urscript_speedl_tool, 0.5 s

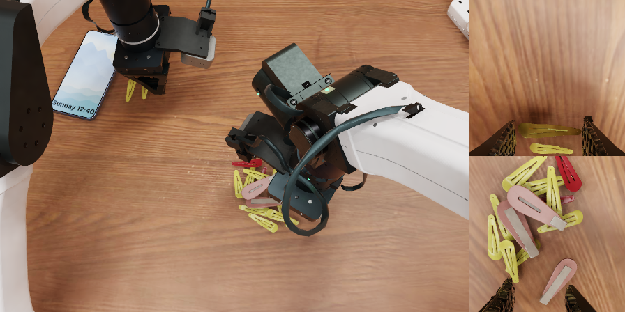R 46 643 265, -13 98 12, 52 -4 86, 35. L -151 656 460, 7 100 1, -7 2 -100, 44. Camera 699, -5 90 44, 100 6 0

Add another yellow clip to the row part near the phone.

speedl(in_tool([-0.011, -0.024, 0.017, 0.04, 0.00, -0.21]), a=5) # right
rq_move(159) # right
speedl(in_tool([-0.002, 0.000, 0.001, 0.00, -0.01, 0.00]), a=5) # left
rq_move(158) # left
